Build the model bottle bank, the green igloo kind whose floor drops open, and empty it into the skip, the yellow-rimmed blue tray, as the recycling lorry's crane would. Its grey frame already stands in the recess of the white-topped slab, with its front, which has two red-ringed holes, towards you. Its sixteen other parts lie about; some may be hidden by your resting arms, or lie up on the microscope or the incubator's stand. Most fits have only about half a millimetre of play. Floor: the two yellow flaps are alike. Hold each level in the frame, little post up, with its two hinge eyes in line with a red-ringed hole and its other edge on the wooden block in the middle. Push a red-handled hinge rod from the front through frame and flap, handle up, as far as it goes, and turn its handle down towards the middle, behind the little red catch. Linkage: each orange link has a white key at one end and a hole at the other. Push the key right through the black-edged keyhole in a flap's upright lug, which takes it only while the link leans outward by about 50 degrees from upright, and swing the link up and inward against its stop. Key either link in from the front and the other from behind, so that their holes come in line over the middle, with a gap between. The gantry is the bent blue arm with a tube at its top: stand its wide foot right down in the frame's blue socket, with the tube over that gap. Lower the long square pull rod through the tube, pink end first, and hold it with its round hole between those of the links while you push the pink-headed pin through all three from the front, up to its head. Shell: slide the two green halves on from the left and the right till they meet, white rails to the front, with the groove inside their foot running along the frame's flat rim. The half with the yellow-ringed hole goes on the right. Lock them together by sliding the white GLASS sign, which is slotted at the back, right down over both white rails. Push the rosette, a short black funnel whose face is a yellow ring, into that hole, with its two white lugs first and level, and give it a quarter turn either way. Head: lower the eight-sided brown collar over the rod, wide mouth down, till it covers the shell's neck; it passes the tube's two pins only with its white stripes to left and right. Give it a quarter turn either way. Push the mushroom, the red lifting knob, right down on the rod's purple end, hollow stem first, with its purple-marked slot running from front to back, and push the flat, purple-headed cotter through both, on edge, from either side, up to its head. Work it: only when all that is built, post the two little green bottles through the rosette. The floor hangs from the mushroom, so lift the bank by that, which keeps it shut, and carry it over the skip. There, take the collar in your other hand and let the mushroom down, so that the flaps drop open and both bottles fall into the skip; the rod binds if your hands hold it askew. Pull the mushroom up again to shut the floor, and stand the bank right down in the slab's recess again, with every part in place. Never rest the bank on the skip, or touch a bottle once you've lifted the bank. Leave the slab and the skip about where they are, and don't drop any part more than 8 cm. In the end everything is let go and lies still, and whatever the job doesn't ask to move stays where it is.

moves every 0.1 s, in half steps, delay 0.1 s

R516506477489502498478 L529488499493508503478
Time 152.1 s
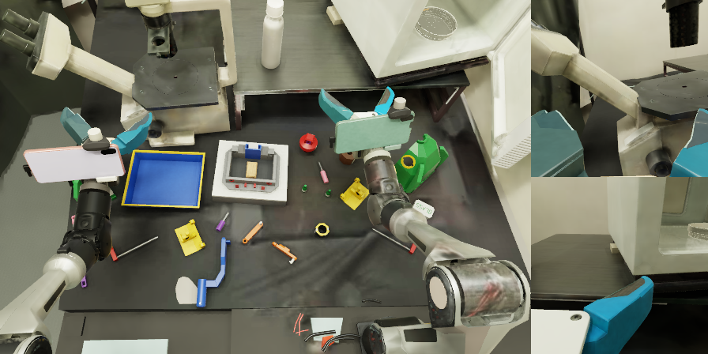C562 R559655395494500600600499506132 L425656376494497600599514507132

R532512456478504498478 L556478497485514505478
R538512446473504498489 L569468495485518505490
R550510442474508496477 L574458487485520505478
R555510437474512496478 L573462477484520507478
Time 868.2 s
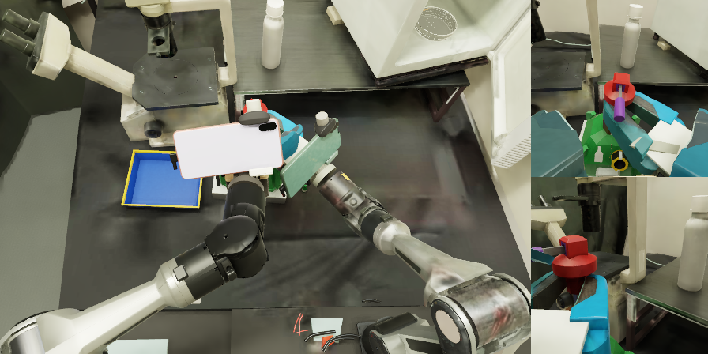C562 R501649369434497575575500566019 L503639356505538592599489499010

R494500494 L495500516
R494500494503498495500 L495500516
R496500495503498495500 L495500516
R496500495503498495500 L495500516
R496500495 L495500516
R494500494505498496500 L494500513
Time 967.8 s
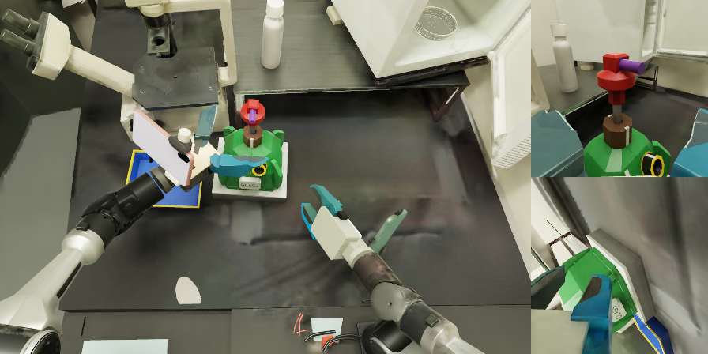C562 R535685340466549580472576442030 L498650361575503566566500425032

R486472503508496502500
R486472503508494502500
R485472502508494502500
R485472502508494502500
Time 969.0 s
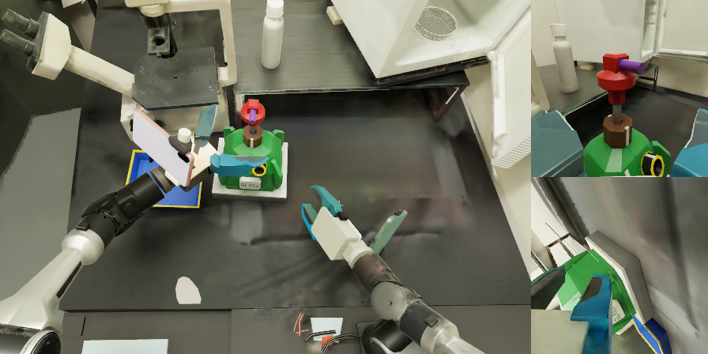C562 R536686340466550580473576441030 L498650361575503566566500425032

R485470502508496502500
R486472503508496502500
R486472503508496502500
R483468504508494502500
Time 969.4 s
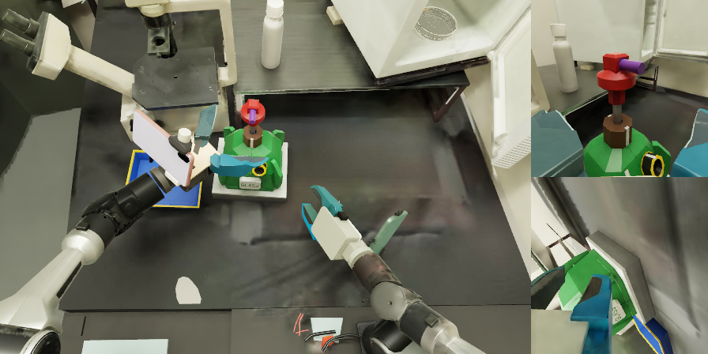C562 R536686340467550580472576441030 L498650361575503566566500425032

R483468504508494502500
R482470503508494502500
R480468502510494504500
R480468502510494504500
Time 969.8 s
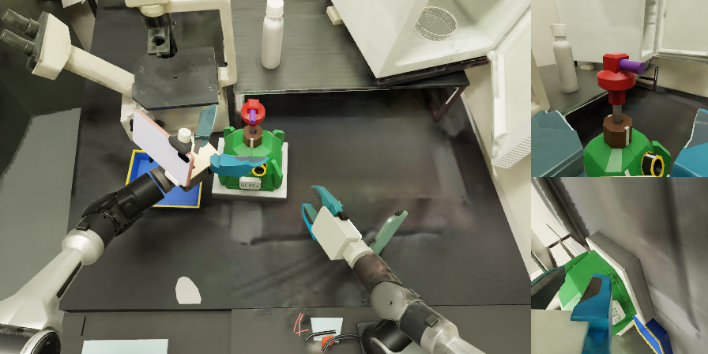C562 R536686340467550580472576441030 L498650361575503566566500425032

R482468503510494504500 L505498508498498499500
R483470504508494502500 L509496512
R483470501508494502500 L511494521497496501500
R483472501507494504500 L516490524497496501500
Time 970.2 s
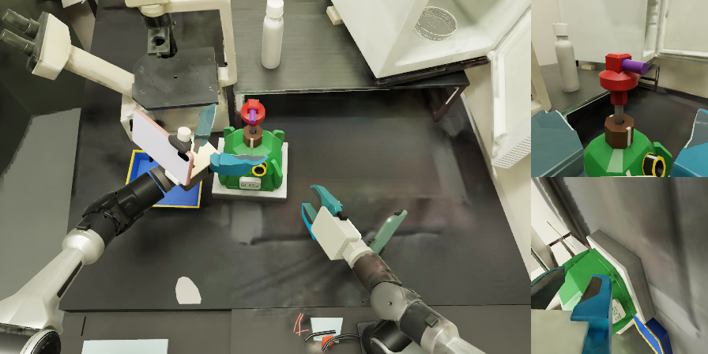C562 R536686340467549580473577442030 L498650362574503567567500426032

R483472501507494504500 L519490523
R481472500507494504500 L520492521
R481472500507494504500 L519496519
R481474500507494504500 L518496516
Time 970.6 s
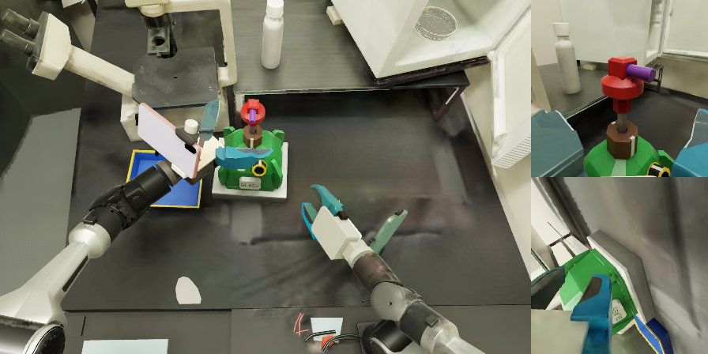C562 R536686340467549581473577442030 L500650365573504568568499427032

R481474500507494504500 L516494512
R481472500507494504500 L516494512
R483474501508494502500 L517494515
R483474501506494501500 L516494512
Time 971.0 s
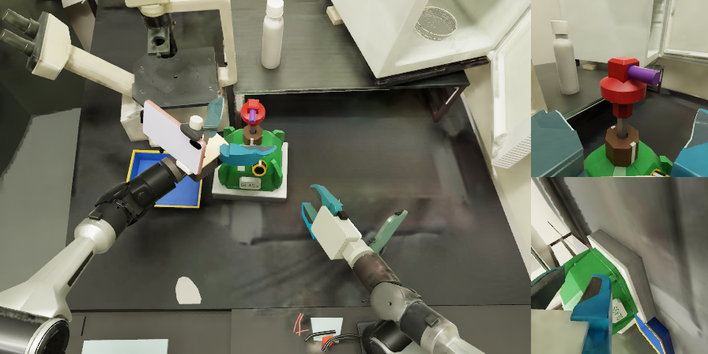C562 R536685340466549581472577442030 L502650367573504568568498427032

R484474499506494501500 L513494510
R483474501506494501500 L509494505
R483472501507494504500 L507494504
R481470500507494504500 L508494502
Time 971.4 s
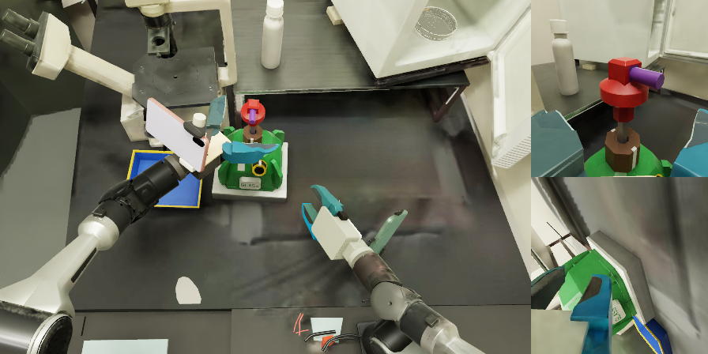C562 R536686340467549580473577442030 L503650368573504568568498427032

R481470500507494504500 L508494502
R481472500507494504500 L508494502
R481472500507494504500 L506494501
R481472500507494504500 L505494503
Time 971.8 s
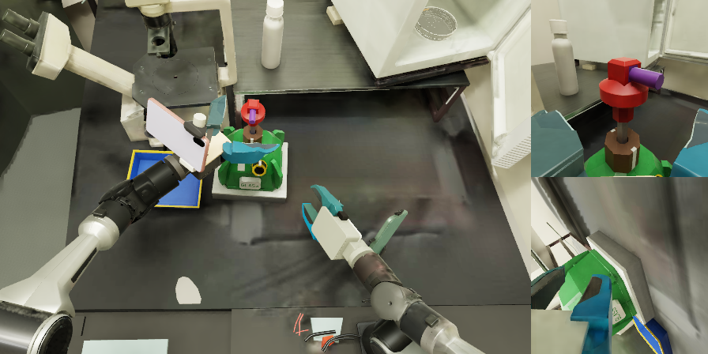C562 R536686340467549580473577442030 L503650368573504568568498427032

R481472500507494504500 L505494503
R481472500507494504500 L503494502
R481472500508494502500 L503496502
R481472500508494502500 L504496500
R483472501507494504500 L504494500
R483470504508496502500 L504494500
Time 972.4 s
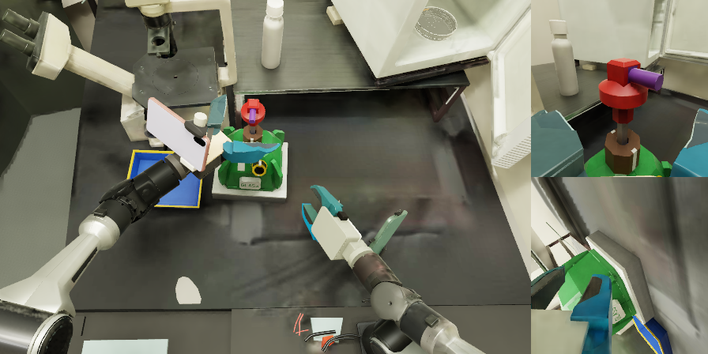C562 R536686340467550580473576442030 L503650368573504568569498427032

R482470503507494504500 L504496500
R485470502507496504500 L504496500
R482468503510494504500 L504496500
R480470502508494502500 L504496500
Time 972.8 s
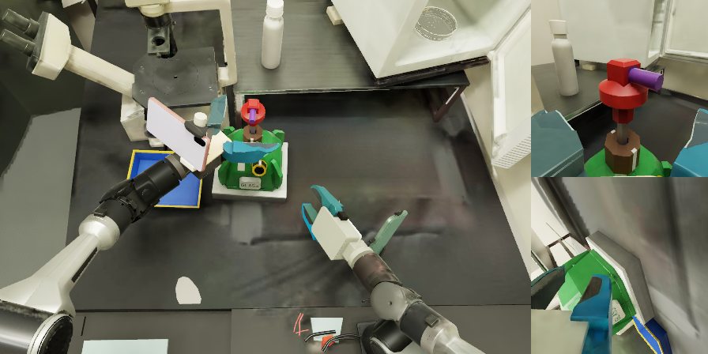C562 R536686340467550580473576441030 L503650368573504568569498427032

R482468503509494505500 L504496500
R482468503509496505500 L504494500
R482468503509494505500 L503496502
R485470502508496502500 L503496502
R483472501508494502500 L502496501
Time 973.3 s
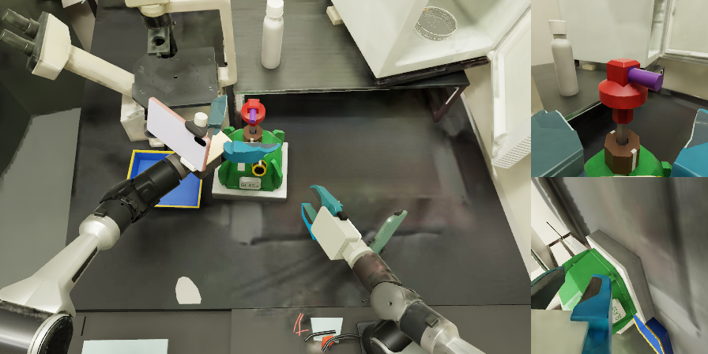C562 R536686340466549580473576442030 L503650368573504568568498427032

R485472502508494502500 L502496501
R483470504508494502500 L503496499
R483470501508494502500 L502494501
R481472500507494504500 L503496499
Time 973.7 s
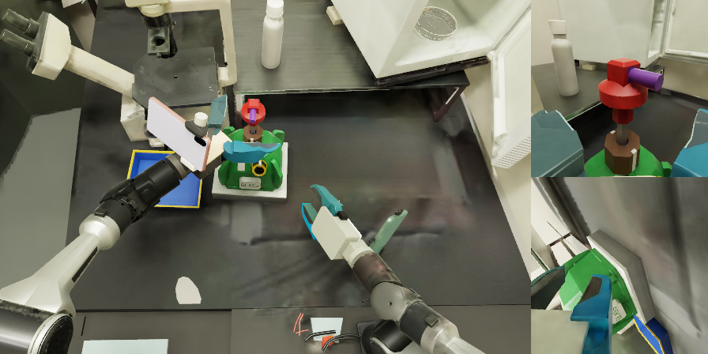C562 R536686340467549581473577442030 L503650369573504568568498427032

R481472500507494504500 L503496499
R481472500507494504500 L502496501
R481472500507494504500 L502496501
R481472500508494502500 L504496500
R481472500508494502500 L504496500
R483472501507494504500 L504496500
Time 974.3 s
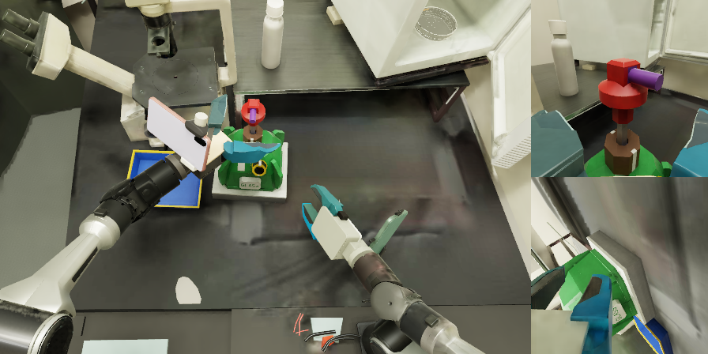C562 R536686340467549580473577442030 L503650368573504568568498427032

R485470502508494502500 L503496502
R483470501508494502500 L502496501
R481472500507494504500 L502496501
R481472500507494504500
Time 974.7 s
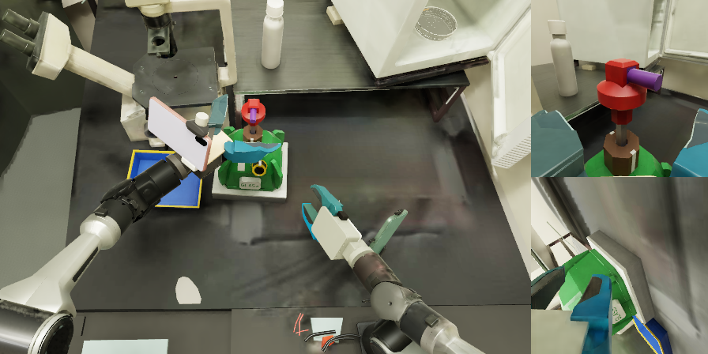C562 R536686340467549580473577442030 L504650369573504568568498427032

R481472500507494504500
R481472500507494504500 L502496501
R481472500507494504500
R481472500507494504500
R481472500507494504500
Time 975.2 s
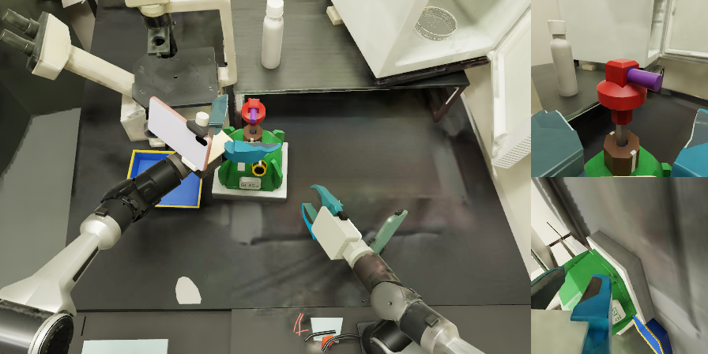C562 R536686340467549580473577442030 L504650369573505568568499427032

R481472500508494502500
R483478501506494501500
R487480502505496503500
R491480504
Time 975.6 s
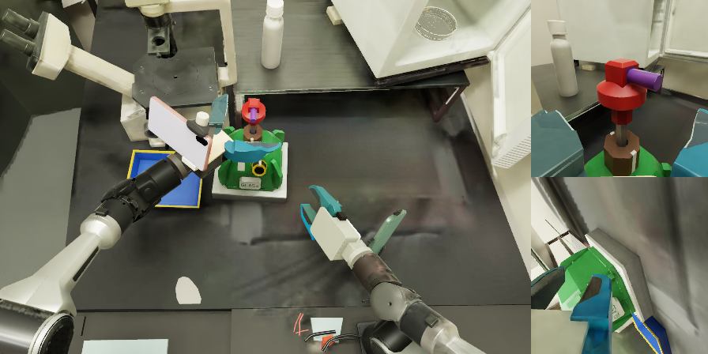C562 R535686340466549580474577442030 L504650369573505568568499427032

R491480504
R492482505
R493484503
R493484503
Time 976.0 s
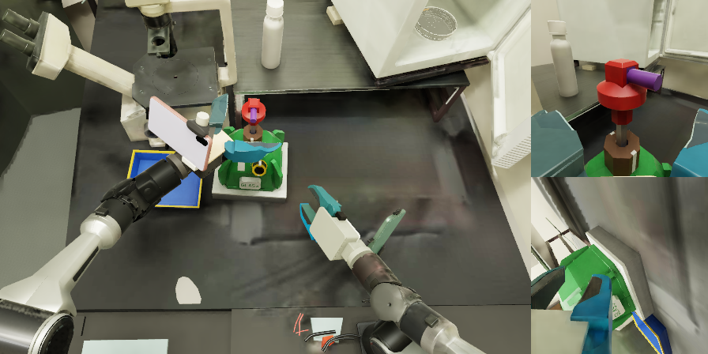C562 R534685340465549580474577442030 L504650369573505568568499427032

R493484503
R493486503
R493486503
R495484504
R495484504
R493486503
R493484503
R493484503
R493484503
R493484503
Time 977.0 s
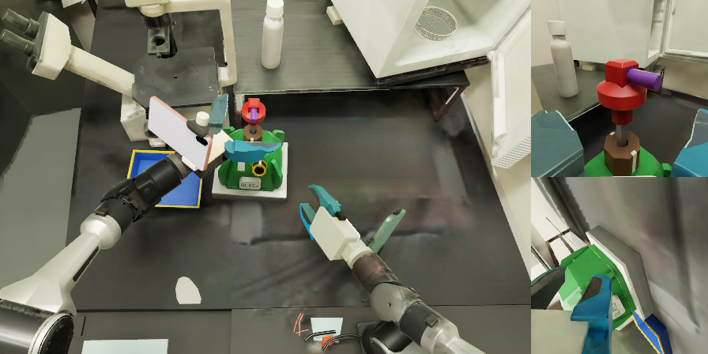C562 R534685340465548580474577442030 L504650369573504568568499427032

R493484503
R493484503
R493484503
R493484503
R493484503
R493484503
R493484503
R493484503
R493486503
R494486501
R494486501
R494486501
R494488501
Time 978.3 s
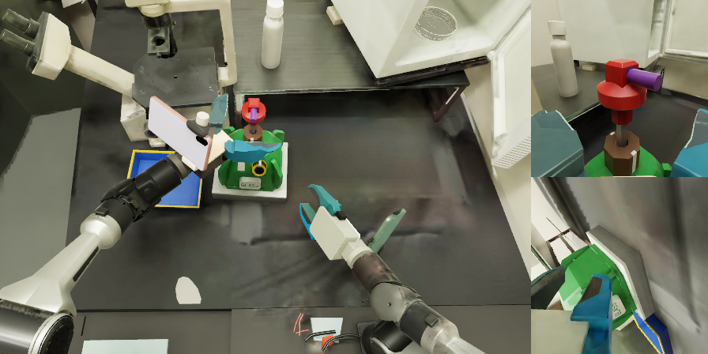C562 R534685340465548580474577442030 L504650369573504568568499427032

R494486501
R494488501
R494488501
R496490502
R496490502
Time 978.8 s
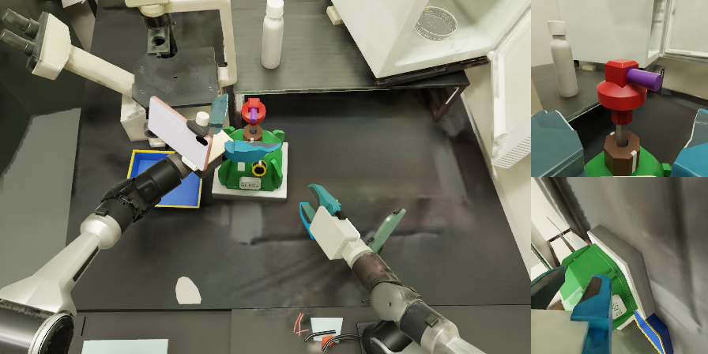C562 R534684340465548580473577442030 L504650369573504568568499427032

R494490501
R494490501
R496490502
R499492502
R497492501
R497492501
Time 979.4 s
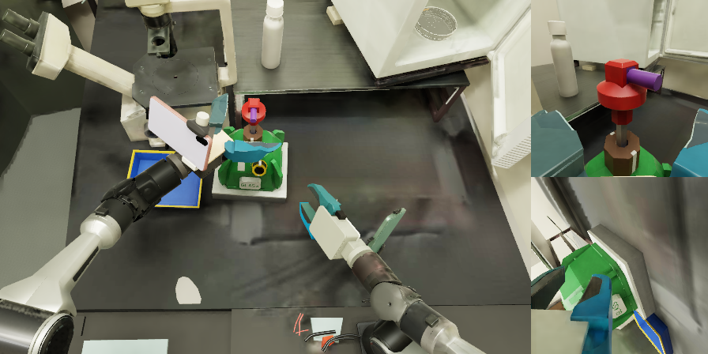C562 R534684340465548580474577442030 L504650369573504568568499427032

R497492501 L500500500500498500494
R497492501 L500500500500498500494
R497492501 L498500499499498502488
R497492501 L496502500499498502488
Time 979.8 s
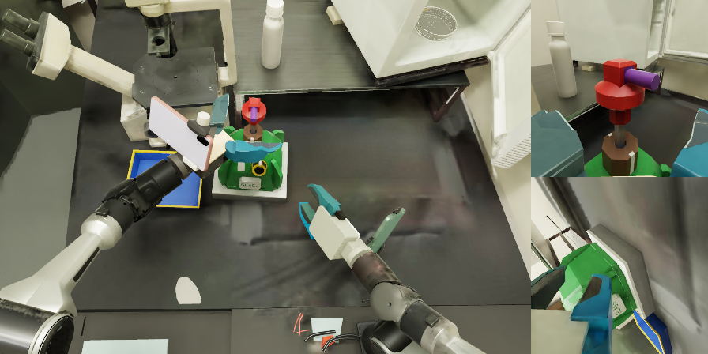C562 R534684340464548580474577442030 L504650369573504568568499427025

R497492501 L494502501499498502488
R497492501 L494500501499498502489
R499492502 L494500501500498500494
R499492502 L494500501499498502494
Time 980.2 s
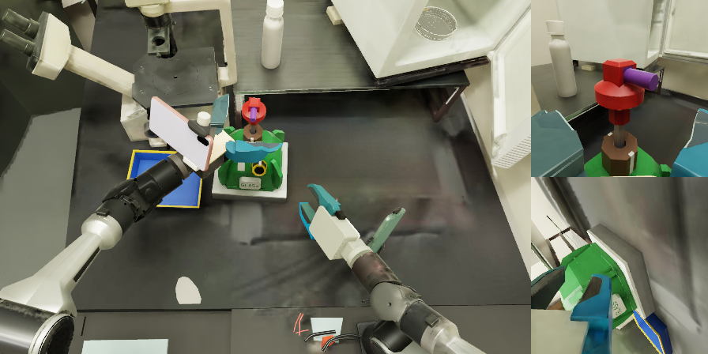C562 R534684340464548580474577442030 L504650369573504568568498427020

R499492502 L494500501501498503494
R497492501 L494500501499498502504
R497492501 L494500501
R497492501 L494500501
R499492502 L494500501
R499492502 L494500501
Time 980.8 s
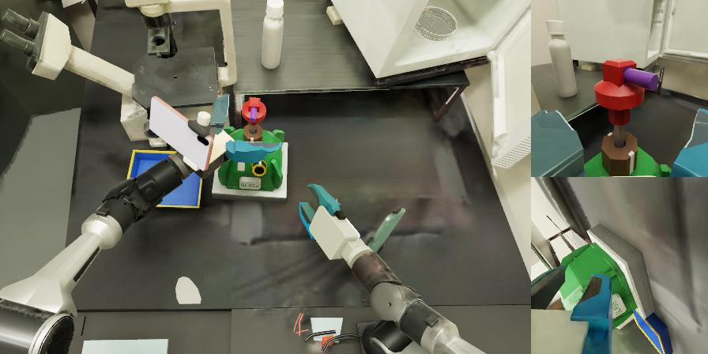C562 R534684340464548580474577442030 L504650369573505568568498427020

R497492501 L496502500
R497492501 L496502500
R497492501 L496502500
R499492502
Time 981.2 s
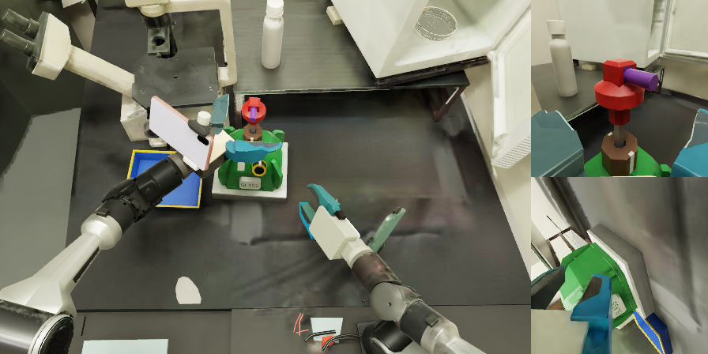C562 R534684340464548580474577442030 L504650369573505568569498427020

R499492502
R499492502
R499492502
R499492502
R497492501
R497492501
R497492501
R499492502 L499494502
R499492502 L500488500
R499492502 L500482500
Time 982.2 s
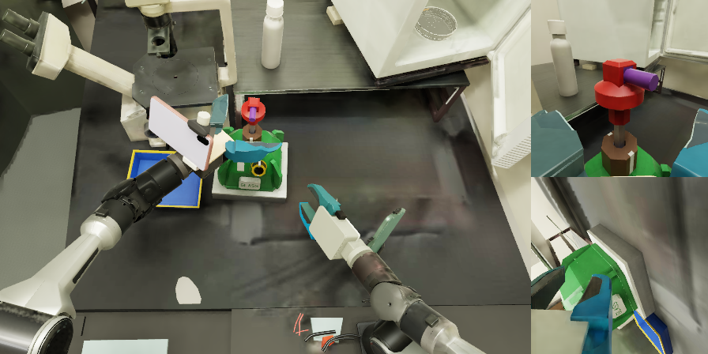C562 R534684340464548580474577442030 L504650369572505569569499428020

R497492501 L499476502
R497492501 L501472503
R497492501 L501466503
R499492502 L499466502
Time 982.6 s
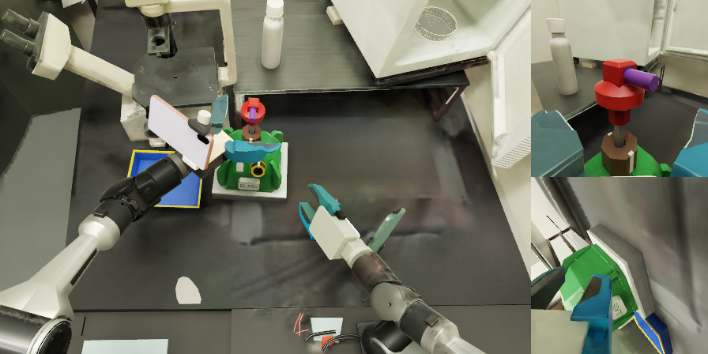C562 R534684340464548580474577442030 L504650368572507569569498427020

R499492502 L499468502
R497492501 L499468502505500496500
R497492501 L499466502505500496500
R499492502 L499468502505500496500
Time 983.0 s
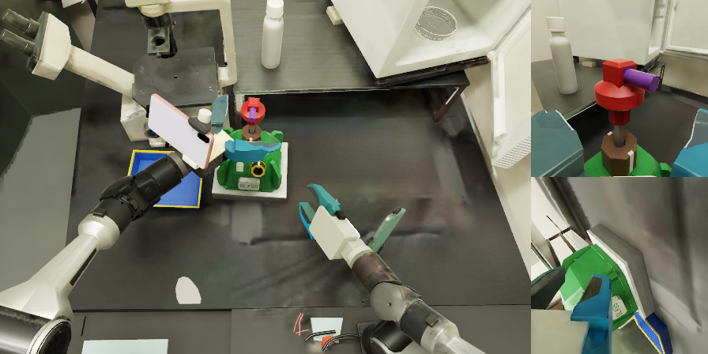C562 R534684340464548580474577442030 L504650368572508569569498427020

R499492502 L500466500505500496500
R497492501 L500466500505500496500
R497492501 L499468502505500496500
R499492502 L499466502506500494500
R499492502 L499468502506500494500
R497492501 L500468500507500497500
R497492501 L502468501507500497500
R497492501 L500468500507500497500
R497492501 L499468502507500497500
R499492502 L499468502505500496500
R499492502 L499466502506500494500
R499492502 L499466502506500494500
R497492501 L500468500507500497500
R497492501 L502468501507500497500
R497492501 L499468502505500496500
R497492501 L499468502507500497500
R499492502 L499466502506500494500
R499492502 L500466500506500494500
R499492502 L500466500507500497500
R497492501 L500468500507500497500
R497492501 L499468502506500494500
R497492501 L499466502508500495500
R499492502 L499466502507500497500
R499492502 L500466500505500496500
R497492501 L500466500506500494500
R497492501 L499466502506500494500
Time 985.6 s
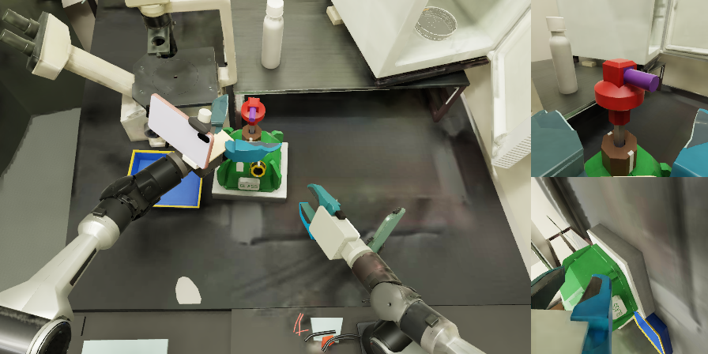C562 R534684340464548580474577442030 L504650368572508568569498427020

R499492502 L499468502507500497500
R499492502 L500468500507500497500
R499492502 L502466501508500495500
R497492501 L499468502508500495500
R497492501 L499468502505500496500
R497492501 L500466500506500494500
R499492502 L500466500506500494500
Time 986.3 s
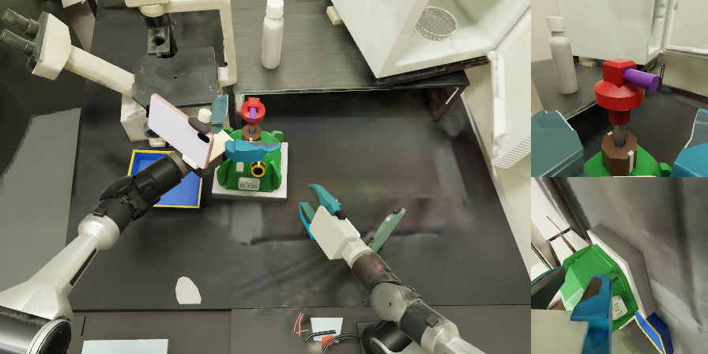C562 R534684340464548580473577442030 L504650368572508568569498427020

R499492502 L499468502507500497500
R499492502 L499468502505500496500
R497492501 L500466500508500495500
R497492501 L500466500508500495500
R497492501 L500468500507500497500
R496492502 L499468502505500496500
R497494501 L499468502506500494500
R497494501 L499466502506500494500
R497494501 L500468500507500497500
